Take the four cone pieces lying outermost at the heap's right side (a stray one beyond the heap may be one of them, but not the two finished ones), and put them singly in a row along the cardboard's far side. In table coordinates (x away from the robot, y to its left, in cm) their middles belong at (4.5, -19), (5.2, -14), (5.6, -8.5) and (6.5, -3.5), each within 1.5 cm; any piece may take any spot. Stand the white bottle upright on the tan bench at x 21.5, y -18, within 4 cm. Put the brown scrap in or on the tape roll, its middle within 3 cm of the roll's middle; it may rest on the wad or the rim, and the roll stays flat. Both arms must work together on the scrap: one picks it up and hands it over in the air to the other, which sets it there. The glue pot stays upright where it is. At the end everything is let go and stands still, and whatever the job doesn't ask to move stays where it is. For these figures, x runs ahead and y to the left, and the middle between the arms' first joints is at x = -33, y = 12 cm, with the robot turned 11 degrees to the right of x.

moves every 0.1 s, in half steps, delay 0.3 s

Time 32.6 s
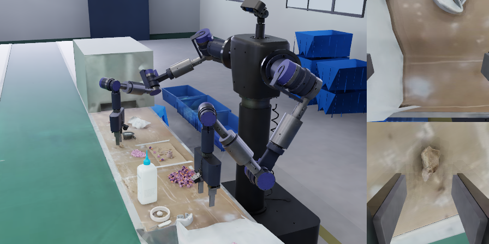C520 R413711750500600501492501400036e456653822 L521692578500600501463499593090e576678593

R503502499498500499471
R500500500500500500489
hold
hold
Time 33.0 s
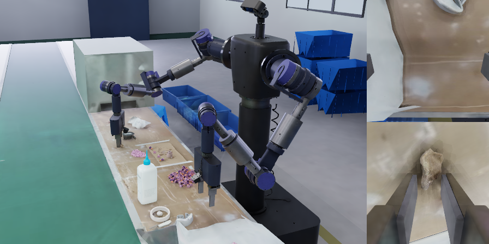C520 R413713750500600501492501400010e458655821 L521692578500600501463499593090e576678593

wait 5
R500472500 L486484514
R500444500 L472468528
R516430497498502499500 L453448546
R533426497 L437434560
R542448496489520485500 L430434568
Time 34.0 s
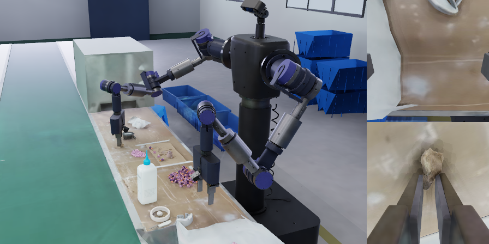C520 R413711750500600502492502400009e457654821 L519690580500600501463499593090e572677594

R543470495481540471500e522524498 L427438571
R560480495478546466500e535538504 L427446571495498513500
R577480493477546466500 L425454570488496526500
R579480493478546466500 L428466567482494538500e500502530
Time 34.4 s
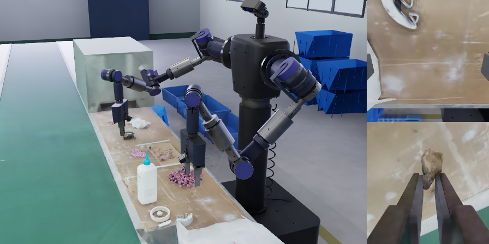C520 R420696749510599492476495403009e458655821 L504676595500600501463499593090e555670603

R579482493478546466500 L431474566475494548500e526520522
R581482494478546468500 L433486565475494550500
R581482496478546468500 L433492565477492551500
R577482495478544468500 L450498549481494540500
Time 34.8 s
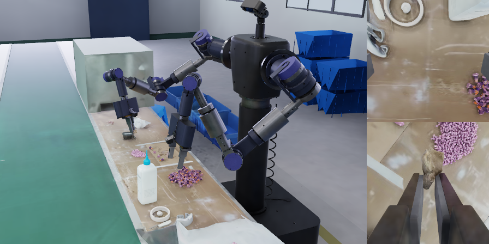C520 R435692748526592472444490418009e467663824 L490668608477597490459500591090e550667610

R574482496478544468500 L464502538485496529500
R555488495483532477500 L482502519493498514500
R537494499490518486500 L496502505
R517496500496510492500
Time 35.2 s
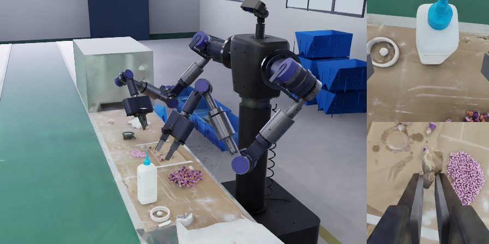C520 R452687746533578447418496443009e483674830 L477666620448581474455500589090e558673613

R504500500
hold
hold
hold
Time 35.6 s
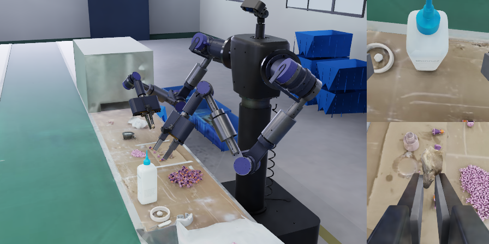C520 R459686746532571438411501455009e494680832 L476666622445578472455500589090e560675613

L489516494
L477534487
L468548482
L463554480
L468546482
L476538485
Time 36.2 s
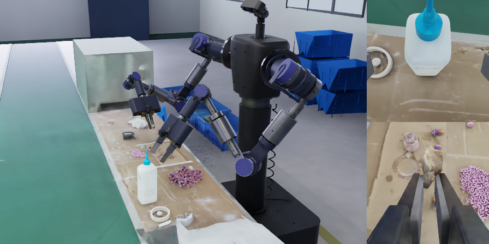C520 R459685746532571438411501455009e494680832 L472671620444578472455500589090e562675612

L481530489
L484522492e509506505
L491512495500502500460e505504508
L500504500500502500460
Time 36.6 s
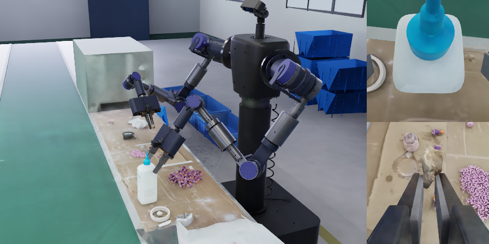C520 R459685746532571438411501455009e494680832 L466680617444578472455500589090e566677609

L502500501500500500478
L500500500500500500490
L500500500500500500490
L500500500500500500490
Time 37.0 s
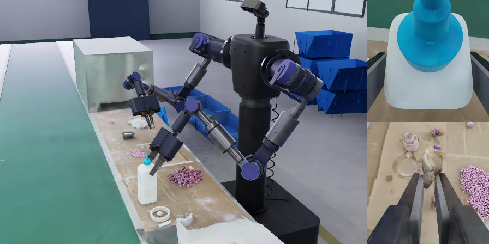C520 R459685746532571438411501455009e494680832 L464683616444578472455500589060e567678609

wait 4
L499468502
L499438502
L482438538500514500490
L466450573500530500490
L456472601501540503490
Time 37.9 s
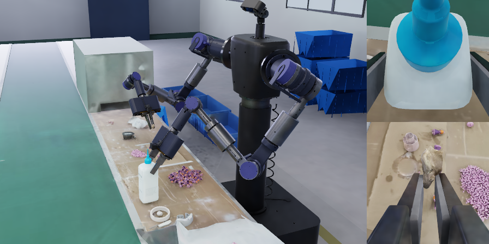C520 R459685746532571438411501455009e494680832 L465677616445579472455500589060e563676610

L450490616501546503490
L451498620500548500490
L449498620500546500490
L451498620500546500490
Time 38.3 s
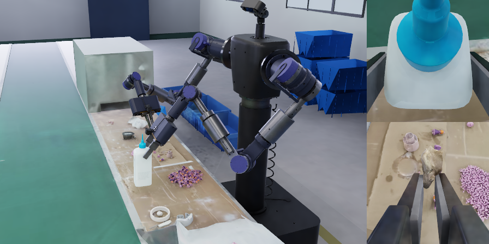C520 R459685746532571438411501455009e494680832 L456671636439579489482500598060e555671614

L451496620500546500490
L451496620502546501490e451460505
L450494622502548501490e447452504
L449496620500548500490
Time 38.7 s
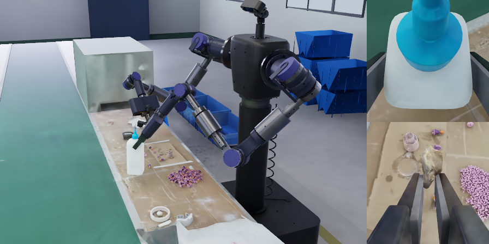C520 R459685746532571438411501455009e494680832 L445671662440579511518500598060e547665618

L449496620500546500490
L451494620502546501490
L453494621502546501490e439420531
L458496606500546500490e441414527
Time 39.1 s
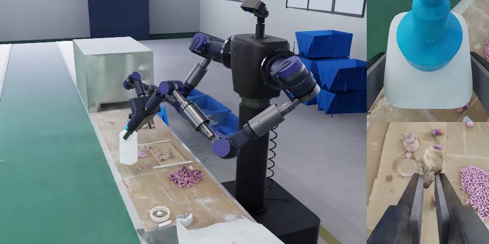C520 R459685746532571438411501455009e494680832 L434671688448579532552500585060e536655622

L462496590500544500490
L475522561502522501490
L485546535
L494544517e500498500
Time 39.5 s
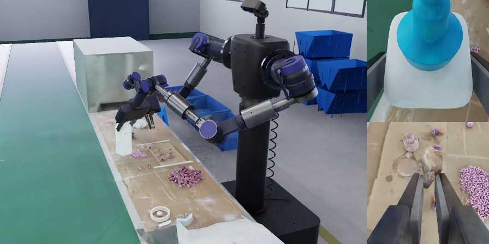C520 R459685746532571438411501455009e494680832 L426672709460579546576501564060e527642628

L500532504e497496486
L500522500
L498520499
L500512500
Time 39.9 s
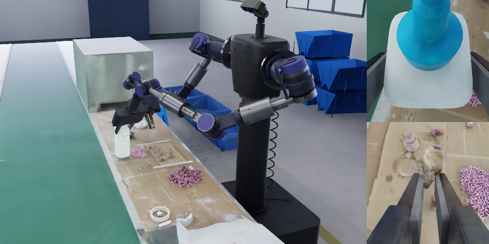C520 R459685746532571438411501455009e494680832 L423680716463579549580500560060e524638632

hold
Le496492494
Le496492494
hold
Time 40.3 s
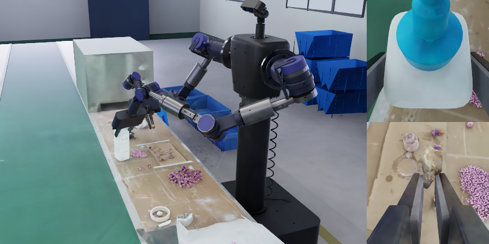C520 R459685746532571438411501455009e494680832 L423682716463579549580501560060e525638631

hold
hold
hold
L500500500500500500528
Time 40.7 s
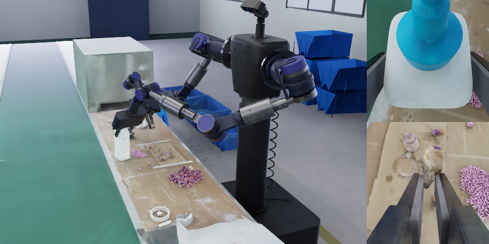C520 R459685746532571438411501455009e494680832 L423683716463579550580500560060e524638630

L500500500500500500528
L500500500500500500514
hold
hold
hold
